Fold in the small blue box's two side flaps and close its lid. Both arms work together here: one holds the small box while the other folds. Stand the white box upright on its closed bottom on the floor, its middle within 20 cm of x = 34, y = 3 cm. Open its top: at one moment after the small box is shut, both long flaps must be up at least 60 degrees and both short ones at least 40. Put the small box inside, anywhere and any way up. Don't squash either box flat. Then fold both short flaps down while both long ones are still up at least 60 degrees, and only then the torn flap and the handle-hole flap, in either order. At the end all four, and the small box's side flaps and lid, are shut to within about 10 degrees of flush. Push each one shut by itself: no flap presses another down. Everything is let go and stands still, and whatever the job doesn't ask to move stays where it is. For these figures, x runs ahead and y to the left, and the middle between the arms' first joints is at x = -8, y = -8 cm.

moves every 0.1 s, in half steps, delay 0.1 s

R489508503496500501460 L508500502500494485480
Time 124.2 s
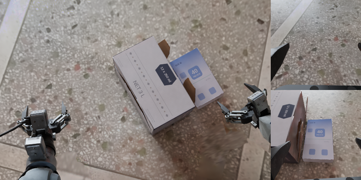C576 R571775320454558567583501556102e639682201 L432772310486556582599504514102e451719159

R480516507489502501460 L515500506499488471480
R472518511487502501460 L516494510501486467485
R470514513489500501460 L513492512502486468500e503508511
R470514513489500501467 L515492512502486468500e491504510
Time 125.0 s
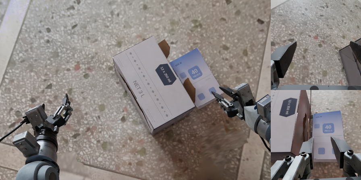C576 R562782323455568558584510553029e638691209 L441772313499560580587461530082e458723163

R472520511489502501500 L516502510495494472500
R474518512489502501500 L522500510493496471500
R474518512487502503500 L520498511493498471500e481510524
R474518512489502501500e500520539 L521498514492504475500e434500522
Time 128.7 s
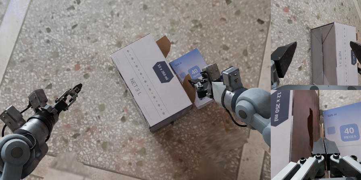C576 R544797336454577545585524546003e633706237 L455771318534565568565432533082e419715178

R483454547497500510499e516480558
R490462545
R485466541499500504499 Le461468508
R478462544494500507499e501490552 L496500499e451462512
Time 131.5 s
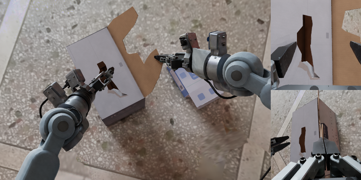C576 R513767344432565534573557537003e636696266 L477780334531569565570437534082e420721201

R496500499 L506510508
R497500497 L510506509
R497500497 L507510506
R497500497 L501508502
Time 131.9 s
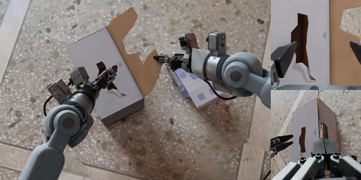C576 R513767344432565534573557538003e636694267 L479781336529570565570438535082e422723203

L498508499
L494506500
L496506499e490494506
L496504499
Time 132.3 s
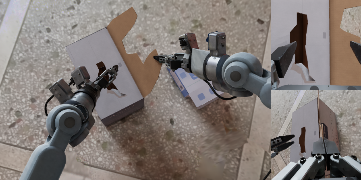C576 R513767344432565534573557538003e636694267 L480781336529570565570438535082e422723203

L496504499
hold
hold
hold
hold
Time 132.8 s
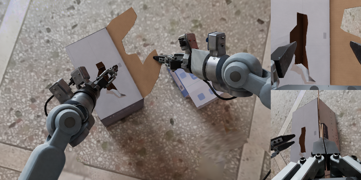C576 R513767343432565534573557538003e636694267 L479782336529571565571439536082e422722204

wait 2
L509522515
L517542529
L522548535499502502500
L518544534
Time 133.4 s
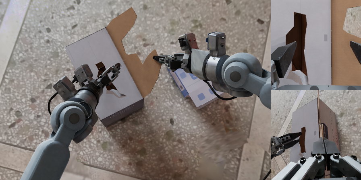C576 R513767343432565534573557538003e636694267 L481787339529571565571439535082e424724207

L518538534
Re504490509 L518538532498500501500
Re504488509 L513498520
L506460510
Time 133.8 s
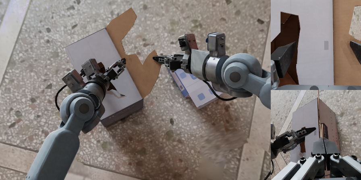C576 R513767343432565534573557538003e636694268 L485793345528572563572440536082e428726214

L494430500
L483420495
L485444496
L494490498497500510500
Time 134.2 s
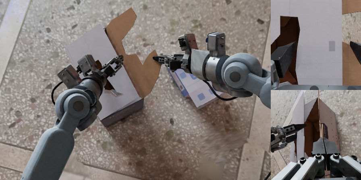C576 R513767343432565534573557538003e636693268 L483783345528572563572441536082e426725214

L499526498490500520500
L506528500489502524500
L506524500488502522500
R499500502499500502529e502490507 L508510502493500512476
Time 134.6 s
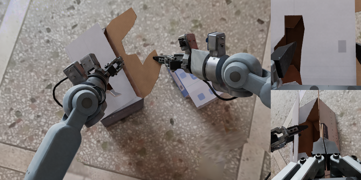C576 R513767343432565534573557538003e636693269 L482787344516580558580455540082e428725218

R499500502499500502529e502490507 L503502503499500504476
R503502503500500500523 L500500500500500500483
R502502501500500500506 L500500500500500500492
L500500500500500500492
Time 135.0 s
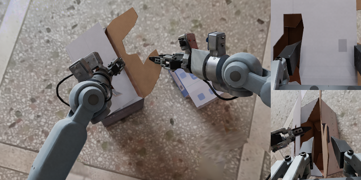C576 R513767343431564534572558538030e637692269 L482787344515581557581457540066e430726220

L500500500500500500492
hold
R521480491502496499500 L495488497507500488490
R540460482507492498500 L489474493513500474490
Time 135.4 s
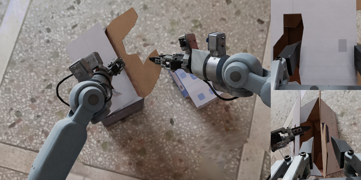C576 R514766343431564533572557539030e638690269 L483786344518579559579453539066e429725218

R533464484507494498500 L484480492510500480490
R514470485507490496540 L486478492510500480490
R506468487512484495540 L486470490516500471490
R496466499519478493540 L476468488517498467490
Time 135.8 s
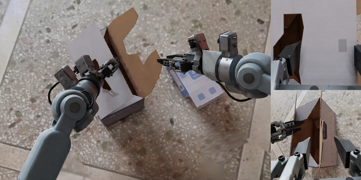C576 R519760340431565533571553546050e642682268 L481781343530570565571438534066e424723211

R484470506519476493540 L474470487517498467490
R475472508519476493531 L473472485515498467490
R472474511521476491518 L469476485515498467490
R472476511521476491506 L469476485516500469490
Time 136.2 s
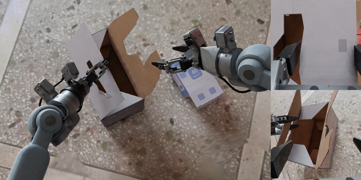C576 R517755341430565530565541564098e642681270 L477774341545552573553419525066e418720201

R472476511519476491500 L467480485516500469490e479482472
R474478512519476491500e487494534 L463482484515498467490e481484478
R474476514520474493500e486488536 L463486484515498467490
R476476514521474491500 L463490482515498469490
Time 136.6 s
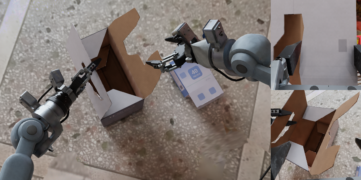C576 R511750343429565526554526580101e639681275 L472768339556530578531406514066e415717195

R476478514519476491500 L461494483515498469490
R474478512517478492500 L463496484514500471490
R480482511514482493500 L466500487511498474490e492496514
R483484508514486495500e490482528 L472502490510498480490e487494517
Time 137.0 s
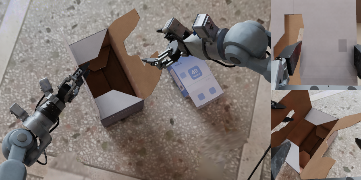C576 R506746346429567523540511591101e637680281 L465764335560505580506400502066e416718195

R491492504507492496500e496478522 L487504494505500491490
R495494505505492495500 L489504495504500493490
R493492504507492496500 L489500493505500491490
R490492506507492498500 L487502494505500489490e492496516
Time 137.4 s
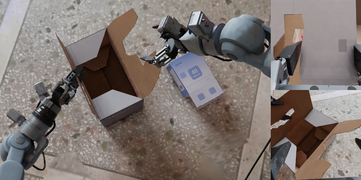C576 R505744347429567522535505594101e635678285 L462764334560498580500400498066e415717197

R489492501507490498500 L487502494505500489490e488494522
R491492504507490496500e495482519 L488502493505502491490
R491492504507492498500e495478519 L489502495505500491490
R495496503 L494502498
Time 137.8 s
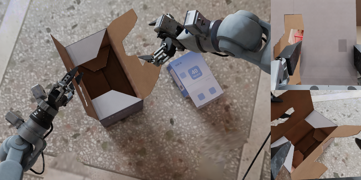C576 R503743347429568521529500596101e634677287 L460764333559490580491401494066e414717200

Le494496507
Le493494504
hold
hold
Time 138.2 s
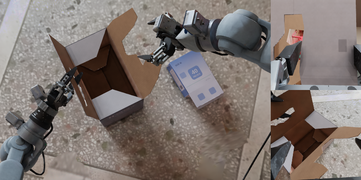C576 R503743348429567521528499596101e633676289 L459763333559488580490401493066e414717201

hold
R476518496505494497500
R452536493512486493500
R437544487512482493500
R461528492507488496500
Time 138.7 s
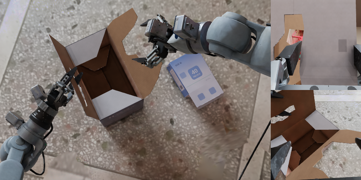C576 R497747347430569521521492597101e630679291 L460763333559488580490401493066e414717201

R462528494509490496500
R452536495514486493500e458510534
R437546487514482493500e447512542
R443546497517478490500
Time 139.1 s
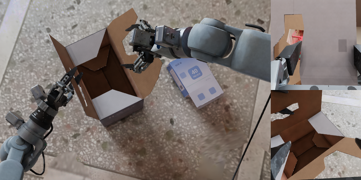C576 R487754346431569520511484598101e622682297 L460763333559488580490401493066e414717201

R444550502517476490500
R460534504512484493500
R467534508515482491500
R460540512522476489500
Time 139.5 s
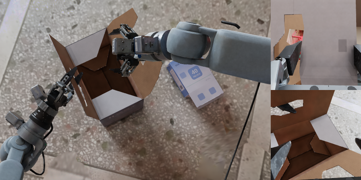C576 R477763346433572518493470595101e610685305 L460763333559488580490401493066e414717201

R455544515524472488500
R460544518522472487500
R465542524522474487500
R465542524524474488500
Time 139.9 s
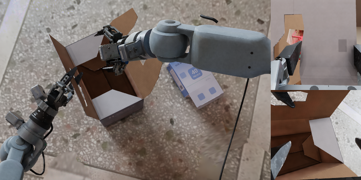C576 R468771349435574517471456585101e599685311 L460763333559488580490401493066e414717201

R465552522517480492500
R467560522510488494500
R480554522505494495500
R484558523
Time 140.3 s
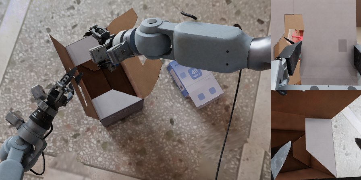C576 R461781353437576516460450577101e587687314 L460763333559488580490401493066e414717201

R484564529
R486564529
R487562532
R486564538
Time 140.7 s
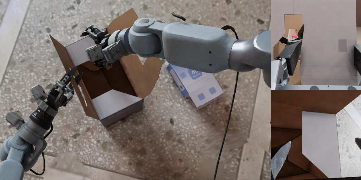C576 R457792359436575516460450577101e578692313 L460763333559488580490401493066e414717201

R491558533e448534484
R492534537e456524488
R485512541
R485496531
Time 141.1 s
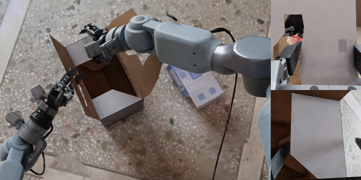C576 R455799364437576516459450577101e570696311 L460763333559488580490401493066e414717201

R495492517
R498466508
R498440501
R493422504
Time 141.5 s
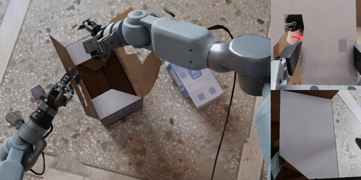C576 R454794367438577516460451577102e569694312 L459763333559488580490401493066e414717201

R487420503
R482426512
R478432519
R475442533
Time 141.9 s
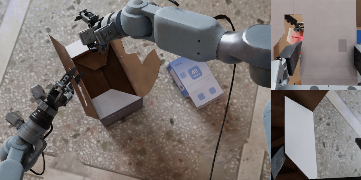C576 R453782369437576516460451577102e572689315 L459763333559488580490401493066e414717201

R471450540
R494466509487502494500e480488507
R519478476473502486500e492486506
R529488454470502488500
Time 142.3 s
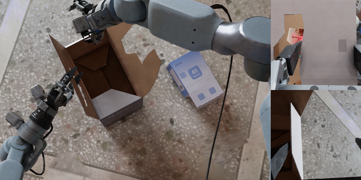C576 R452775370442581508457461582102e570685317 L459763333559488580490401493066e414717201

R531492446474502489500
R528498449482500491500
R524496448484498492500
R531500440482500491500
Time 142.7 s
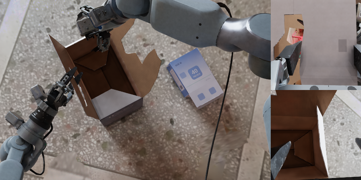C576 R459774360448585496456477587102e573683318 L459763333559488580490401493066e414717201

R534502435480500490500
R533506430478498490500
R532510428478498490500
R529512439480500490500e512514493
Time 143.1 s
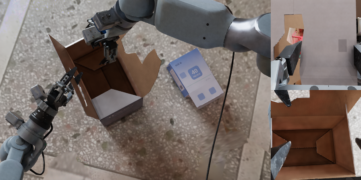C576 R465775349453587484455492589102e576683318 L459763333559488580490401493066e414717201

R527516437476500488500e500518492
R524518434473500486500
R514514454481500493500
R515522459478502490500
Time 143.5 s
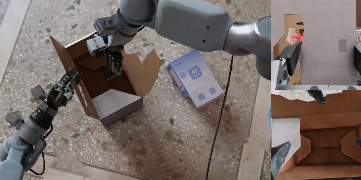C576 R471778336461587469454511588102e575685317 L459763333559488580490401493066e414717201

R519528443469502484500
R519536437468500481500
R520536441467500483500
R522546448474502487500
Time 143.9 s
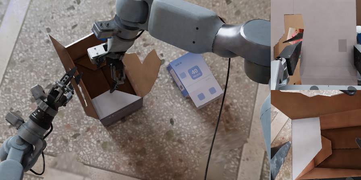C576 R475782325470583452456532584102e569687316 L459763333559488580490401493066e414717201

R523556454482502489500
R517540467489502493500
R512542470
R514554471e500514492
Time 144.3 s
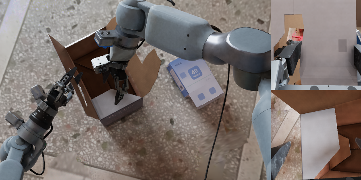C576 R478792318474579444459543580102e565692313 L459763333559488580490401493066e414717201

R515556467e500514492
R521532466
R517508459
R511496466
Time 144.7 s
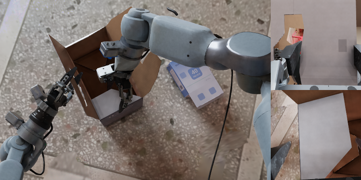C576 R482799312474579445460544581102e568694313 L459763333559488580490401493066e414717201

R502492476
R497470487
R498448491
R495434488
